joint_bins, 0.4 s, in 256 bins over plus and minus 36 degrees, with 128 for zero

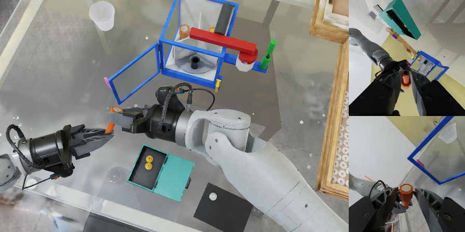R joints -55 -57 24 -100 90 30 10, 323 155 140, 2 96 -29, 58 -25 -78, 40. L joints 66 -10 0 -102 82 37 47, 286 168 108, 58 -82 -3, 63 47 -62, 14. Camera 123 -42 834, 32 10 -94, 30 -95 0

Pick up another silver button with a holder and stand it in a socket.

128 128 128 128 129 128 128 0 128 128 128 128 128 128 128 0
